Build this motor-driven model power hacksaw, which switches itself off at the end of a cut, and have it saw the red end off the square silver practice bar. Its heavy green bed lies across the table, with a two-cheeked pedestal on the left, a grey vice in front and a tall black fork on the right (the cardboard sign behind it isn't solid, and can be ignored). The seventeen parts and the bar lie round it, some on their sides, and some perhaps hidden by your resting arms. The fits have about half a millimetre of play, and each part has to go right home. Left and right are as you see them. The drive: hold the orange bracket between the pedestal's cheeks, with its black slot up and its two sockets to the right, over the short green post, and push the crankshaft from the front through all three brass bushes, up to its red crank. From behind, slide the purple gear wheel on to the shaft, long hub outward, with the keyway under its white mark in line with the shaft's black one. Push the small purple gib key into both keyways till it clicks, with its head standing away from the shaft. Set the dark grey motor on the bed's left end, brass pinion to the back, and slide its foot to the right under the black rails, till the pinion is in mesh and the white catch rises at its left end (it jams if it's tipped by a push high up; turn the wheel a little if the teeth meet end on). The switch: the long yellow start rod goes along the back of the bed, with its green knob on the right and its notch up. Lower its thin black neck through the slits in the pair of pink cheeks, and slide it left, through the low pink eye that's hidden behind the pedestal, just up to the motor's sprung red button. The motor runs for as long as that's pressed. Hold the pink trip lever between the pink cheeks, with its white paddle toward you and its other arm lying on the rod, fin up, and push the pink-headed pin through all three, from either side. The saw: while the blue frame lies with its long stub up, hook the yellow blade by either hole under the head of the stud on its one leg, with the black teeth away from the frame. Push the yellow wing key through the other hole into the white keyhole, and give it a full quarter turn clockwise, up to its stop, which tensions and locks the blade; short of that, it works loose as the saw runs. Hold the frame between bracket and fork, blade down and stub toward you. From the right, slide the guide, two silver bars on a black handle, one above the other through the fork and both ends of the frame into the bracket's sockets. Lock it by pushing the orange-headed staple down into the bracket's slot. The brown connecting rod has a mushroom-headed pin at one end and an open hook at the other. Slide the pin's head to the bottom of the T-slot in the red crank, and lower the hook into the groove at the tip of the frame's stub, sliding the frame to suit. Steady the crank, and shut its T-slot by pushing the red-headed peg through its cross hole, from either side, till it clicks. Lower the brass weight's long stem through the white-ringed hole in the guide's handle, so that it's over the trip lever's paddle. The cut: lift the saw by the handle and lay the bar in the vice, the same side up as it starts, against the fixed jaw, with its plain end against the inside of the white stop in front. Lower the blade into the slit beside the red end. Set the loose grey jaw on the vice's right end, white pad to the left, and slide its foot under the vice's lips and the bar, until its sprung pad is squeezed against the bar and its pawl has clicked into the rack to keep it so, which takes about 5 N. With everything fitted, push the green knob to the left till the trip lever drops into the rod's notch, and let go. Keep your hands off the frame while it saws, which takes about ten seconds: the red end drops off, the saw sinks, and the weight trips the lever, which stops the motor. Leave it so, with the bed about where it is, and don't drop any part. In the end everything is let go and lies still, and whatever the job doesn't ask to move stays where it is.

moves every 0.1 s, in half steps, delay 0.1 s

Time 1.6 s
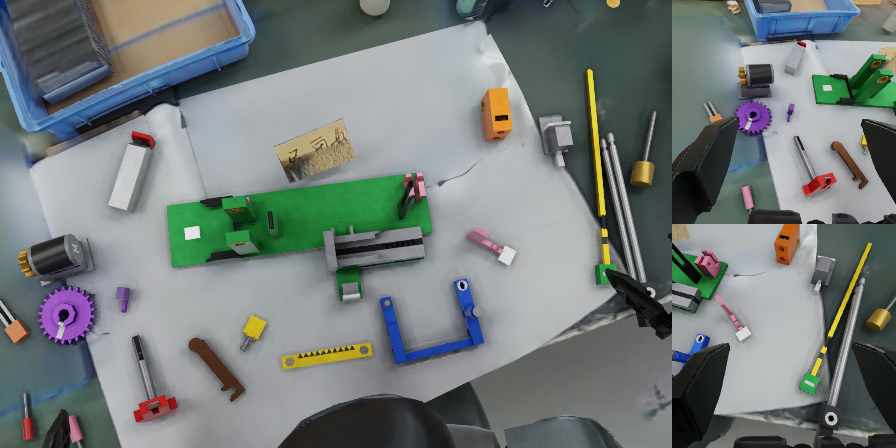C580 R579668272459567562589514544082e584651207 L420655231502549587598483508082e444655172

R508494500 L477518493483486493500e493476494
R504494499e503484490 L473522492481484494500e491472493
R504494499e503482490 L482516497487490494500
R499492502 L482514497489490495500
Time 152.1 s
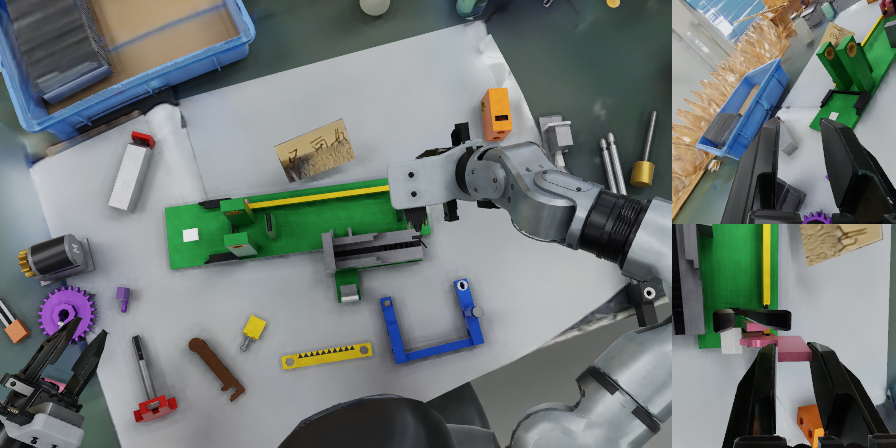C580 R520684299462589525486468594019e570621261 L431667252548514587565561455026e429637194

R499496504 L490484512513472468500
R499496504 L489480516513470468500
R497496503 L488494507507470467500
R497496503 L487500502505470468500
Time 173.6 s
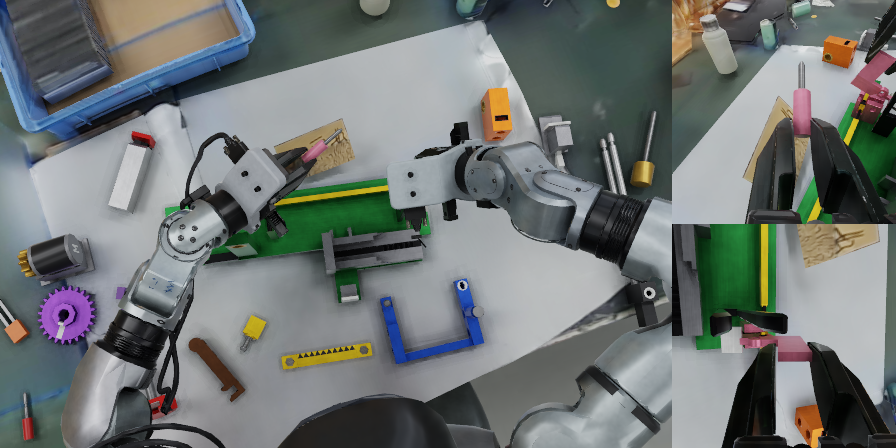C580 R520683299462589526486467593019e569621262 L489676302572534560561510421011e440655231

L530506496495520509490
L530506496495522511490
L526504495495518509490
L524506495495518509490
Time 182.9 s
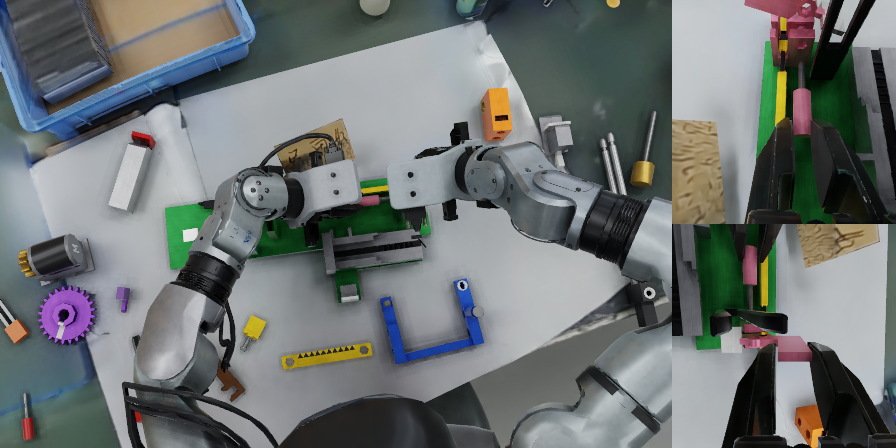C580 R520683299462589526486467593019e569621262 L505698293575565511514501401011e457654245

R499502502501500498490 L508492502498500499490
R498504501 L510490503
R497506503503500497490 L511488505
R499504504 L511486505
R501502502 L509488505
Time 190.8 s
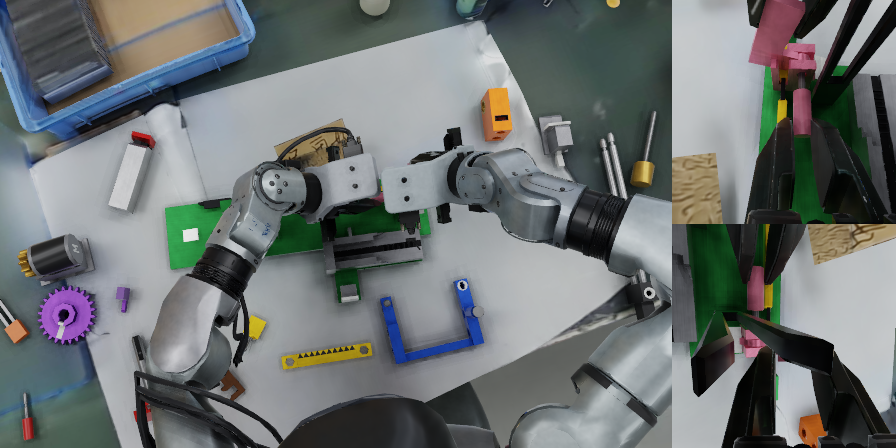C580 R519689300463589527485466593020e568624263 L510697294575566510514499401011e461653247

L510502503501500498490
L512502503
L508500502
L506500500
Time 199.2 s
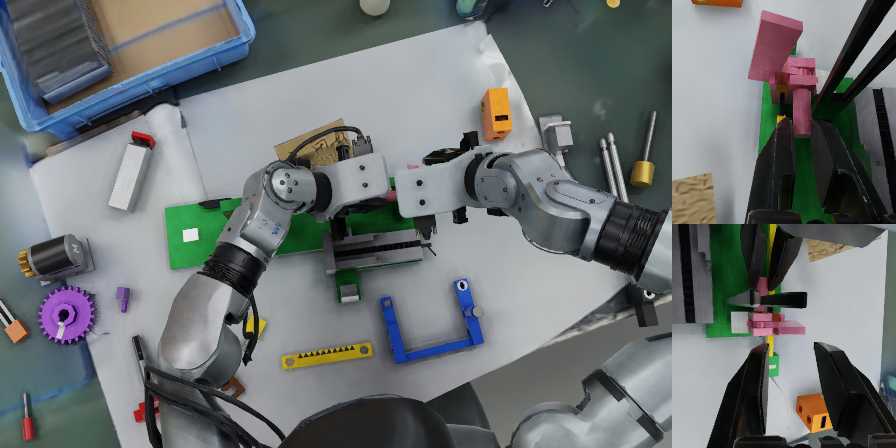C580 R523681297463589527484466593028e572620259 L513697294576565510514499401011e463654247

R504500501 L506500500
L504500501
hold
hold
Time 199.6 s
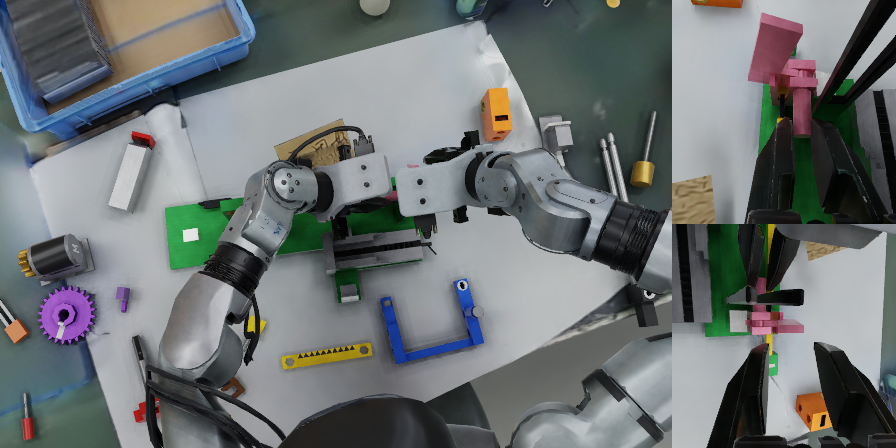C580 R523681297463589527485466593028e572620259 L513697294576565510514499401011e463654247

hold
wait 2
L499500502500500500514
L498500501500500500507
hold
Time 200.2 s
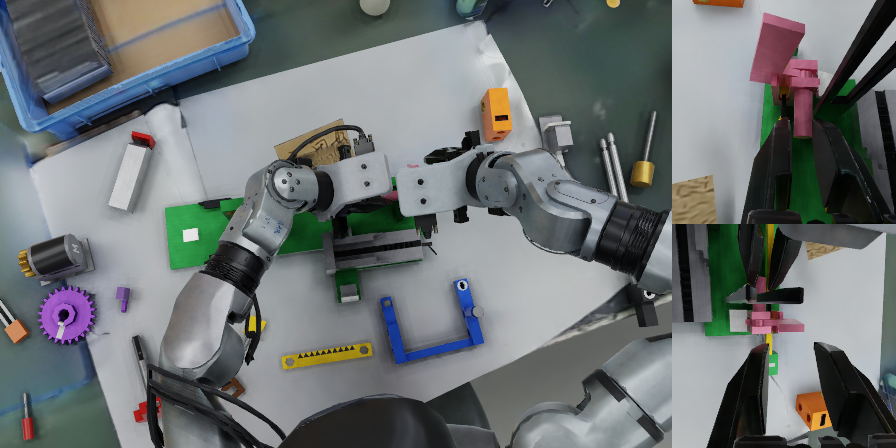C580 R523681297463589527485465593028e572620259 L514697295576565510514499401020e464654247

hold
hold
hold
hold
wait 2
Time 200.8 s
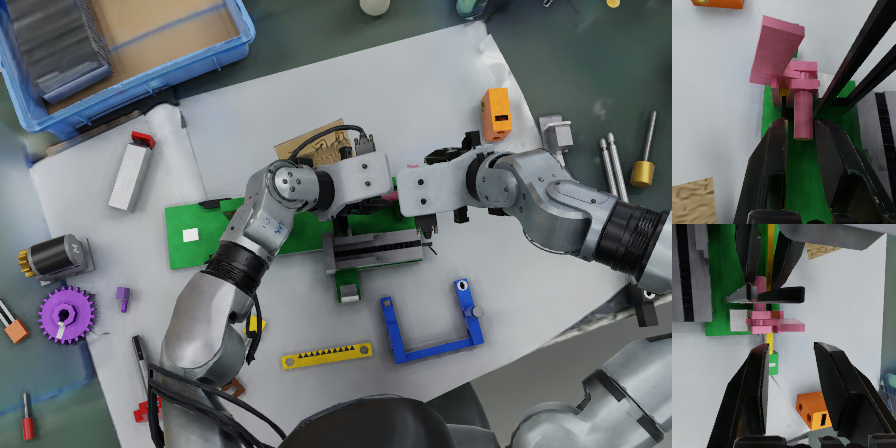C580 R523681297463589527485466593028e572620259 L514697295576565510514499401018e463653247

R505488504501508504511 L488484497500500500528
R510478507503516511511 L476470495500500500528
R512480508503520511506 L481464494500500500515
R507488506503516511500 L494464492
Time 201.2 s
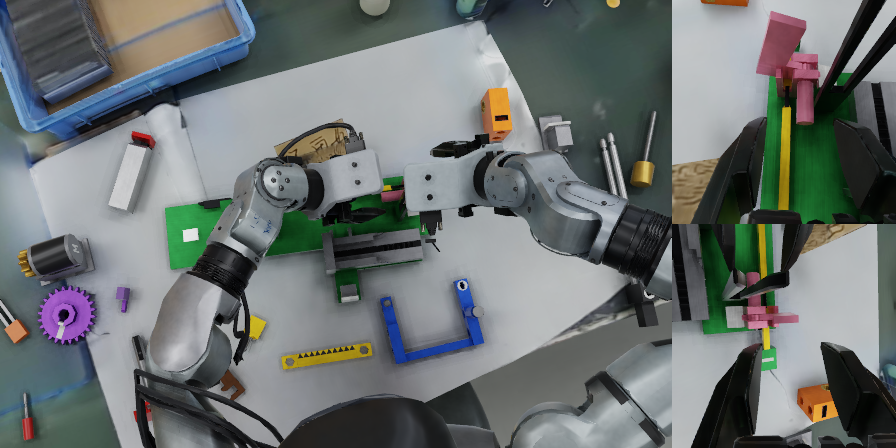C580 R525679298462587531493464593038e573619257 L510694295575565511514500401044e460652247

R505494506502514509500 L496466493
R507496506502514509500 L493466494
R507496506502512509500 L495470494
R507498504502512509500 L495470494497500495500
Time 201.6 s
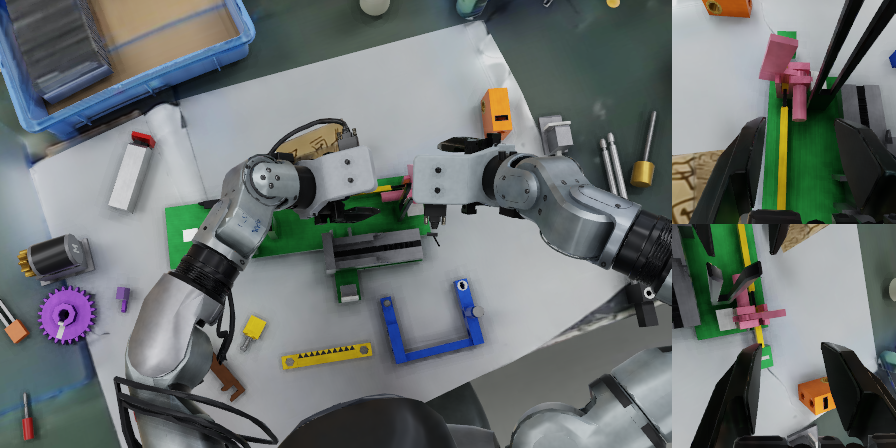C580 R526678300461585536505463593038e575619255 L508688294575565511514501401045e456649246

R505498504502510509500 L496468493498498493500
R503500503502510507500 L496466491498498491500
R503500503502510507500 L499464489500498492500
R503500503502510507500 L500464492500498492500
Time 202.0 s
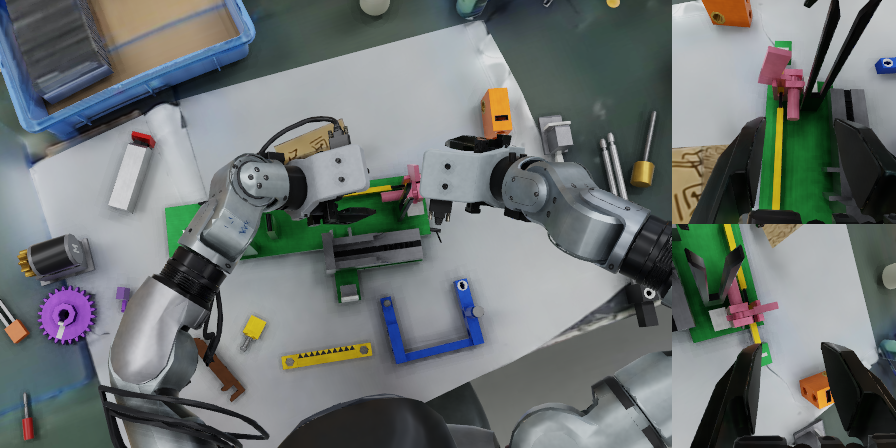C580 R527678300460583539512462592038e576619254 L506683292577563511514499401045e453647245

R505500504500510506500 L498464491500498492500
R503498503500510508500 L498464491500498492500
R501498502500506506500 L499474496500498494500
R505500506502508507500 L498474491499496489500
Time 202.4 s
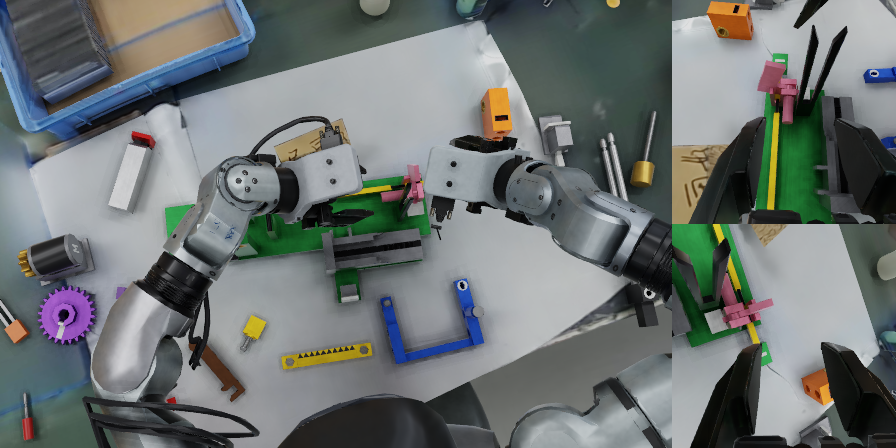C580 R529678301459581542519462591038e576619253 L505678291579561512515499401045e449646244

R507502506502512507500 L495474488500494485500
R509502507502514509500 L495470482501494482500
R509502505501514511500 L497470480501494482500
R509502505501514511500 L497468480501492482500
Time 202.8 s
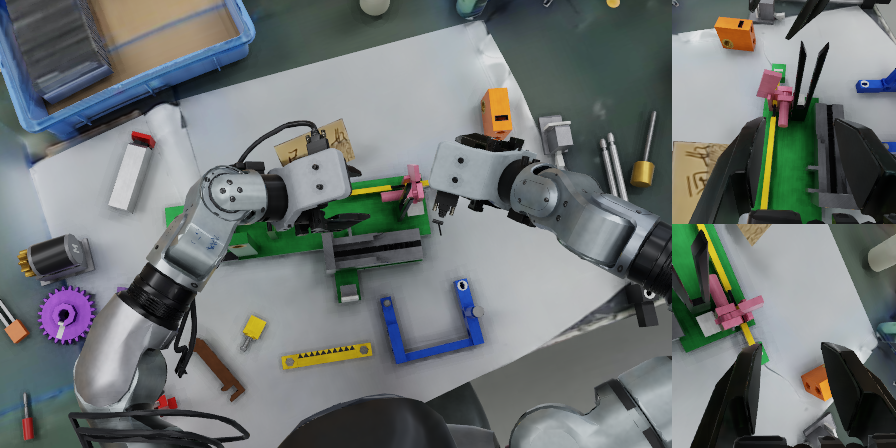C580 R530678302459578547528462588038e577619252 L504673289583554515519499402045e445646240

R511504505503518511500 L496470478502490480500
R512506508502522513500 L495474476500488477500
R515508506502522515500 L493474475502486478500
R511506505501516511500 L497476480503490482500
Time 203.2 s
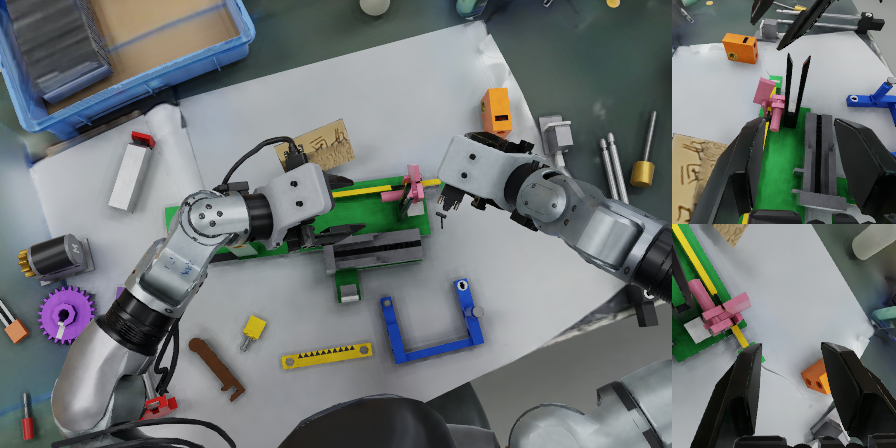C580 R532678303459575552539463584038e578619251 L502670285586546521525497403045e440647235

R512506508501518511500 L495478482503488482500
R514508508502524513500 L491482481502482478500
R519510507502526515500 L488482478502480478500
R519510507501526517500 L488478478504480478500
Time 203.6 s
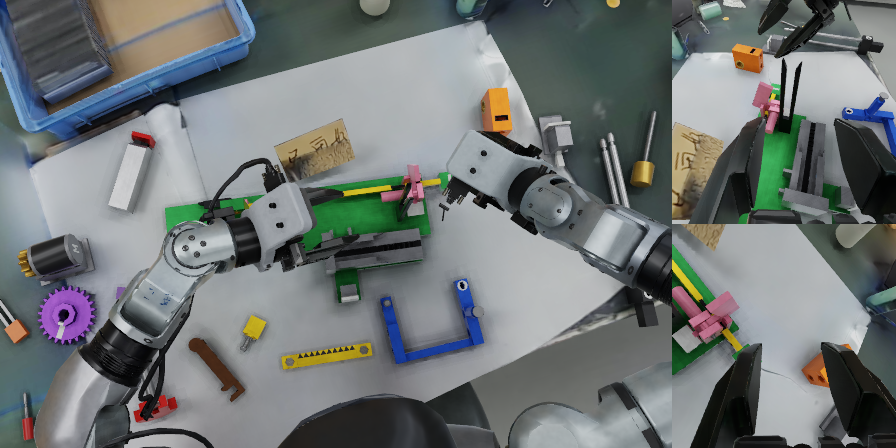C580 R535679305461570560554465576038e579620250 L499668281588535531535495407045e436650227

R518510509503526518500 L486480477506478479500
R518510509504526516500 L485484479506478481500
R518510509504526516500 L485484479505478483500
R518510509502526515500 L483486480504476485500
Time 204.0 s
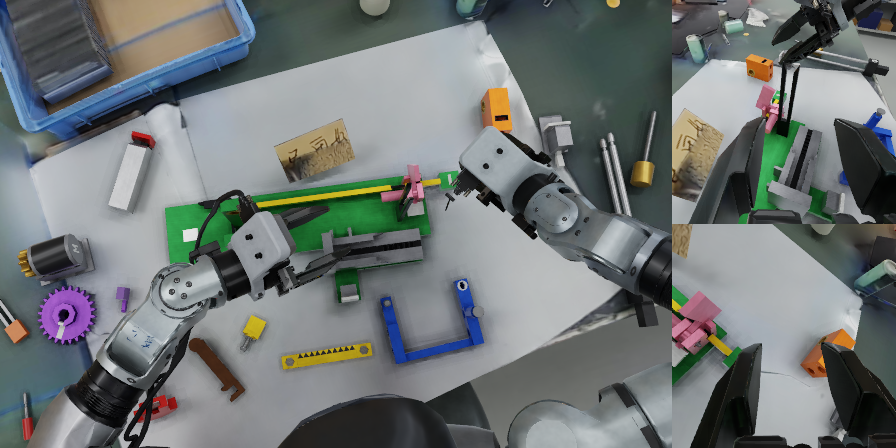C580 R537680306464566566567469568038e579621250 L496666278586527543546493411045e433651219

R518512509501526517500 L479490479503476484500
R518512509502526515500 L479490479504476487500
R518512509504524516500 L478492481504476487500
R518512509504524516500 L479494479503474488500
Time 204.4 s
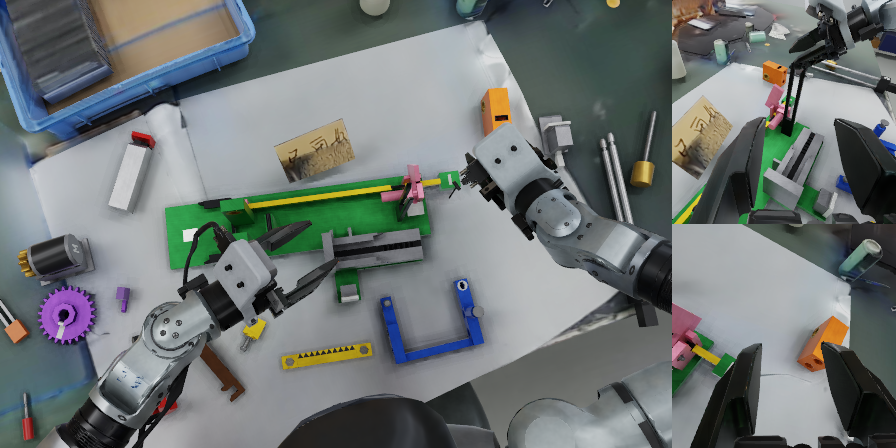C580 R540682308470561573580475554038e579622250 L492665274580519557560490420045e430651209

R513510506501518511500 L485494487503482490500
R511510505501518511500 L484494485502484492500
R515512506501518511500 L480500484502480494500
R517516507502522513500 L475504478500476494500
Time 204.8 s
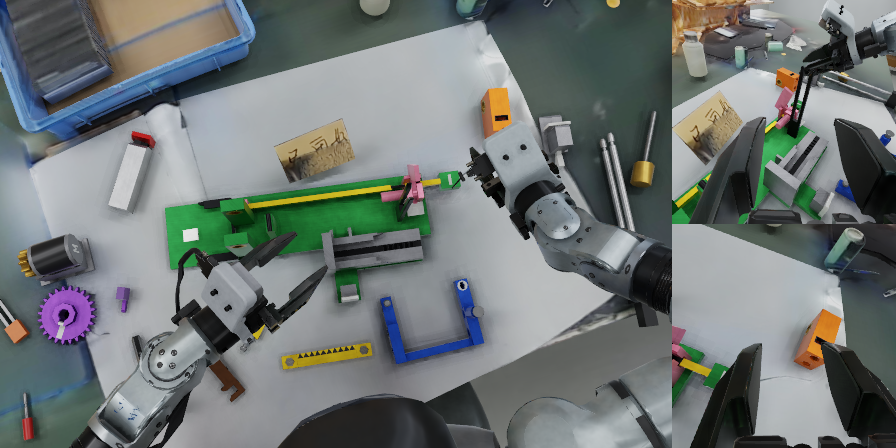C580 R542684310474558577587480544038e579624251 L488665271572515567569487429045e430649203

R515512506503518511500 L482498482502482494500
R515512504501518511500 L480498484501482496500
R517512505501518511500 L478504481501480498500
R517516505501520511500 L476506476501478498500
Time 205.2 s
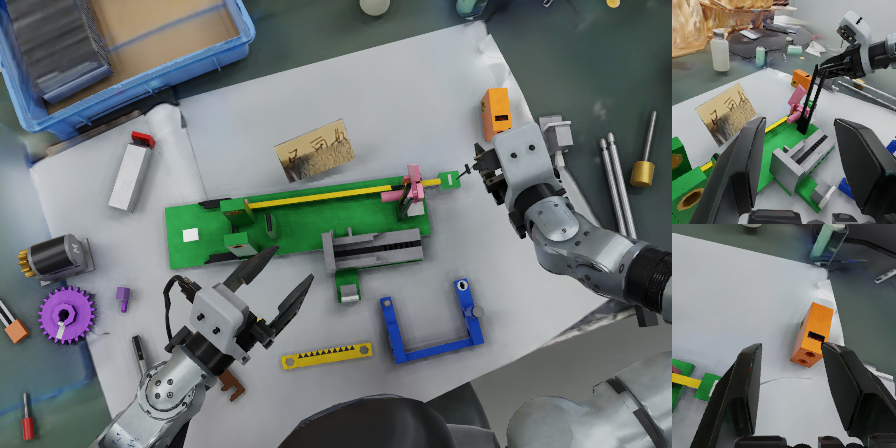C580 R544685311478556580592485535038e579626252 L484666269565514575576486437045e430646198

R517516505503520511500e504524501 L479504479501480496500
R517514507503520511500e504524499 L479502479501482498500
R511506512505518512500 L478504477501482498500
R505498518509516513500 L478508475500480500500
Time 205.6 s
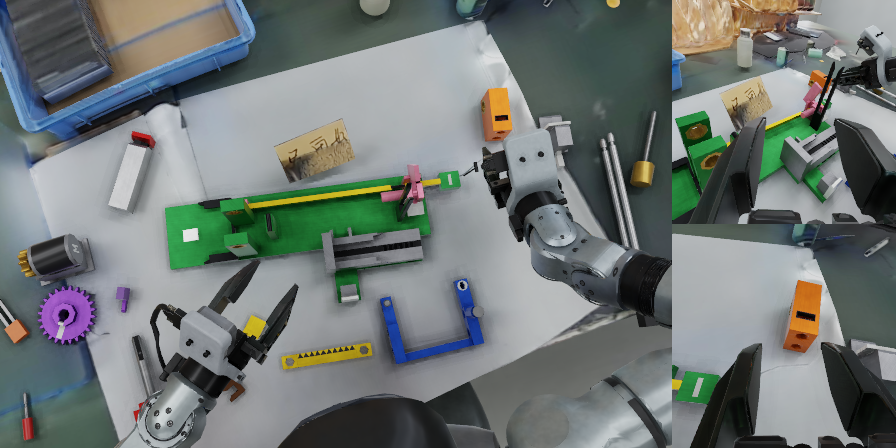C580 R547689312485554583597492523038e579630253 L479667265553513584584485448045e430642193

R512508510505518510500 L478506475501480498500
R510506507502512507500 L487506482498488499500
R509510505503510505500 L487508480498488499500
R510516503503510505500 L484512477496484499500
